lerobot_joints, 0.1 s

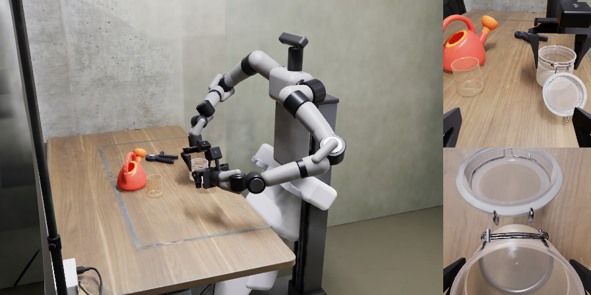R joints -34 53 -55 -128 -9 46 -62, 369 -73 78, -4 31 -95, 100 9 -1, 80. L joints 6 63 -8 -111 45 -11 -65, 420 143 149, 16 -98 -14, -99 -16 1, 89. Camera 940 1687 839, -33 -88 -34, -93 36 0
{"right_j1.pos": -34.4, "right_j2.pos": 53.2, "right_j3.pos": -55.1, "right_j4.pos": -127.7, "right_j5.pos": -8.8, "right_j6.pos": 46.2, "right_j7.pos": -62.5, "right_grip.pos": 89, "left_j1.pos": 5.6, "left_j2.pos": 63.2, "left_j3.pos": -7.7, "left_j4.pos": -111.5, "left_j5.pos": 45.5, "left_j6.pos": -11.5, "left_j7.pos": -64.8, "left_grip.pos": 99}

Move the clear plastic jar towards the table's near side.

{"right_j1.pos": -30.7, "right_j2.pos": 58.2, "right_j3.pos": -50.5, "right_j4.pos": -133.0, "right_j5.pos": -2.4, "right_j6.pos": 52.5, "right_j7.pos": -56.0, "right_grip.pos": 84, "left_j1.pos": 5.6, "left_j2.pos": 63.2, "left_j3.pos": -7.7, "left_j4.pos": -111.5, "left_j5.pos": 45.5, "left_j6.pos": -11.5, "left_j7.pos": -64.8, "left_grip.pos": 100}
